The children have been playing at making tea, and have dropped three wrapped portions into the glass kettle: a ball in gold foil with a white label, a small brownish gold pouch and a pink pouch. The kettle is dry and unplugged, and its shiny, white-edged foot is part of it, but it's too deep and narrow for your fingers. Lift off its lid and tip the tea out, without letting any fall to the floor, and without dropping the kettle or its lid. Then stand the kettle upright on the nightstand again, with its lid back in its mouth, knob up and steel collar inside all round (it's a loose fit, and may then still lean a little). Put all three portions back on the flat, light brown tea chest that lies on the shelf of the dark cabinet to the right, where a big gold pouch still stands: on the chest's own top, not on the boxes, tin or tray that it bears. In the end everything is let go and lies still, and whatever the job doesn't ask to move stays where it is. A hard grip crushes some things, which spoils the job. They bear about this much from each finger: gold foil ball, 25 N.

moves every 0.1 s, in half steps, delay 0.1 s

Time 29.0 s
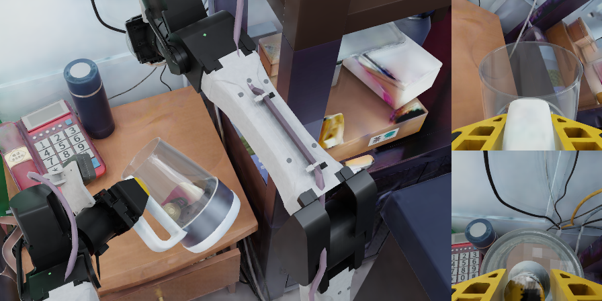C556 R474644405466557575591500541030 L466684355544537582562421502026

L518482475483492447490
L517486477484492445490
L518488479482492444490
L518490481481492442490
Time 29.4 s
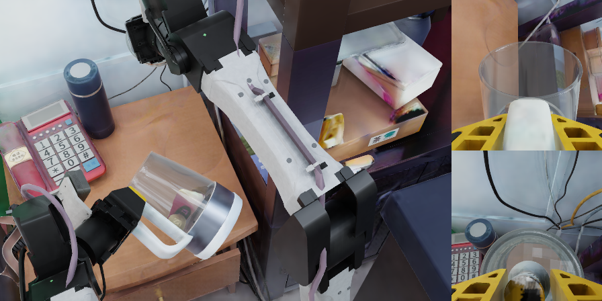C556 R474644405466557575591500541030 L465691352541542581546414521026

L517492483482492440490
L517500483481494437490
L516498487483496436490
L517492489486498435490
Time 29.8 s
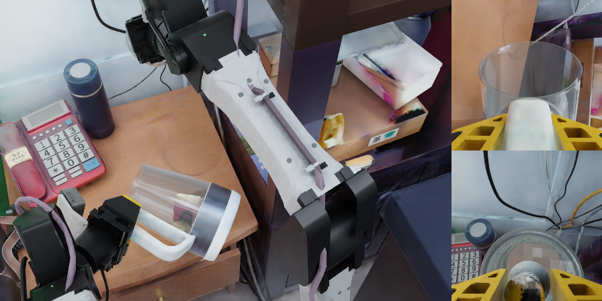C556 R474644405466557575591500541030 L464698351540546579527411537026

L518482492492504431490
L520476492497508428490
L524470492500512425490
L528468489500514425490
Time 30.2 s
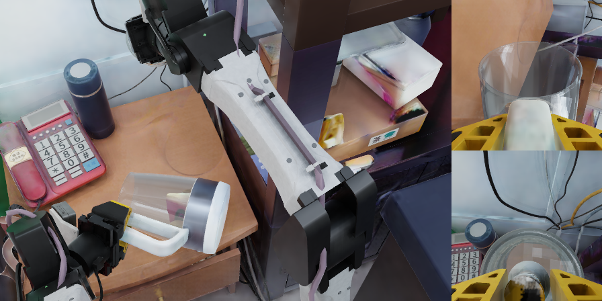C556 R474644405466557575591500541030 L460703352541544580507411545026

L531466486501518423490
L532464484501520423490
L537462480500520425490
L545458476499520427490
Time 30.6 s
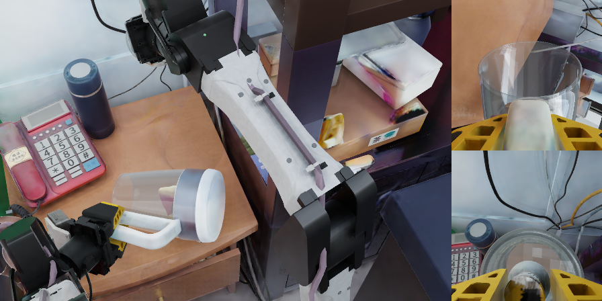C556 R474644405466557575591500541030 L458706354546536581486412546026

L553456471498522431490
L557458468495524434490
L557460466493524440490
L556462465493524444490
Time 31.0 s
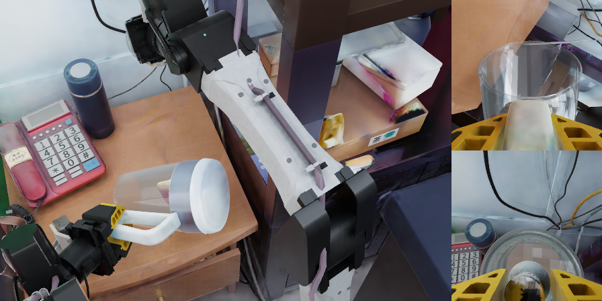C556 R474644405466557575591500541030 L460705353551527582470417546026

L550462469496524454490
L550466469496524454490
L552466470495524456490
L550468469494524459490
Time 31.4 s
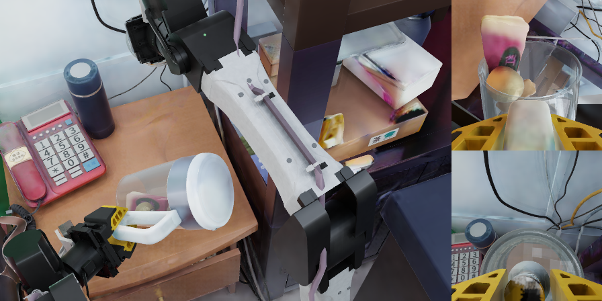C556 R474644405466557575591500541030 L462704353552522582461421546026

L547470471494524466490
L540470472500524472490
L535470475502522477490
L535472475499522478490
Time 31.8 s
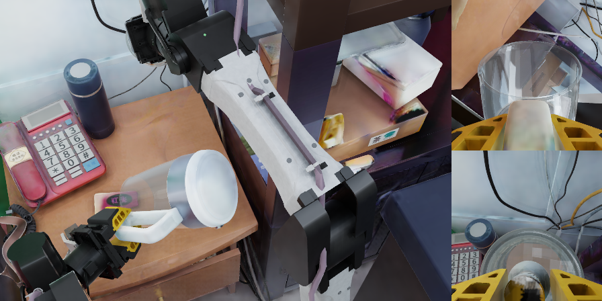C556 R474644405466557575591500541030 L463704352554520581456424548026

L535474475499522478490
L532472478503520482490
L526470482505520487490
L523476483503518491490
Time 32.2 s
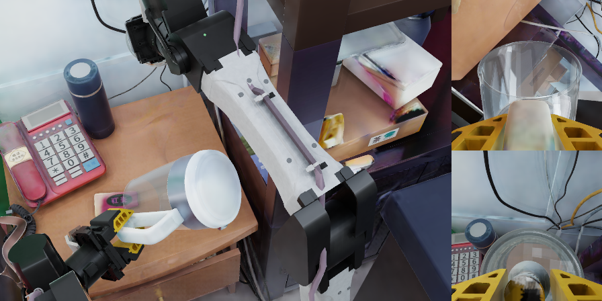C556 R474644405466557575591500541030 L465703350559518579453429552026

L517480489506514496490
L508480495509508499490
L505488498506504500490
hold
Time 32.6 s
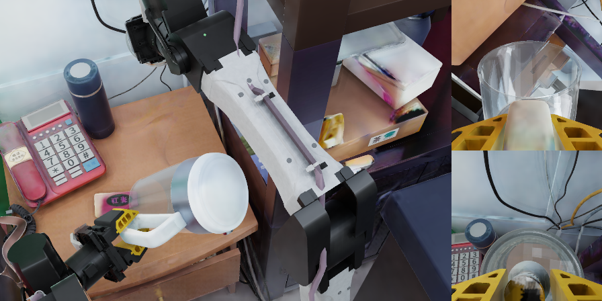C556 R474644405466557575591500541030 L468700349564514575454428552026

L498504499
L497506501
L497506501
L500496500501498515490
L503486499505498527490
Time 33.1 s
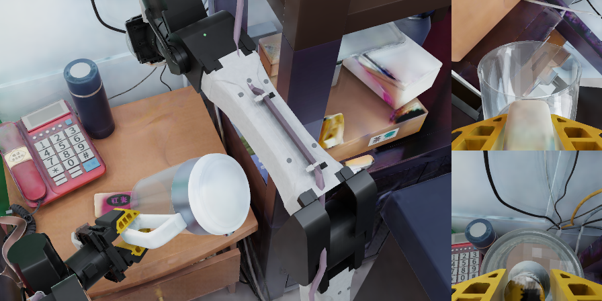C556 R474644405466557575591500541030 L469701348565516575452432556026

L500464504519502547490
L500446513532508563490
L499438515536510569490
L501434515538512570490
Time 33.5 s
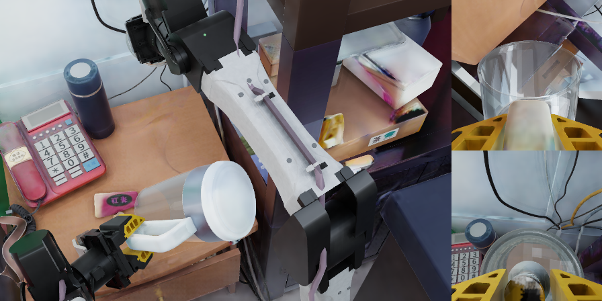C556 R474644405466557575591500541030 L470699345559530575466425557026

L500434517535514566490
L499432521534514564490
L496426528532512563490
L494422534530510562490
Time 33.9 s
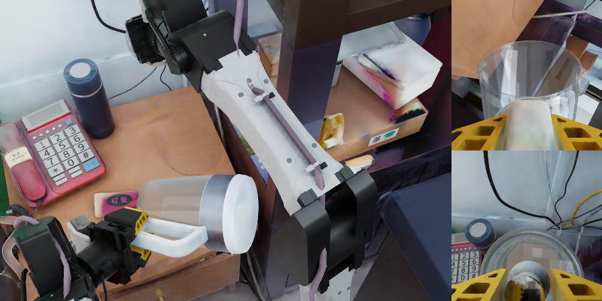C556 R474644405466557575591500541030 L471694345552542575494415552026

L490416545529508560490
L484410554529504560490
L480408561527502559490
L477404562527500559490
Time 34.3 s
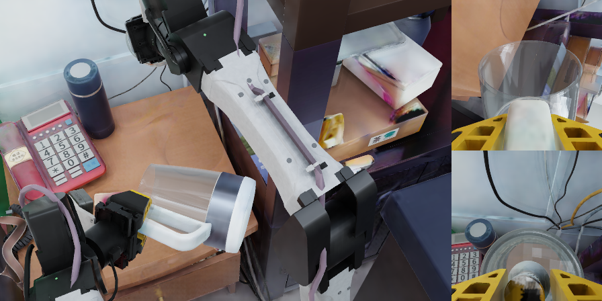C556 R474644405466557575591500541030 L470687350541551576520414547026

L474404565527498559490
L473406567527498559490
L474414569525496560490
L474422571523494560490
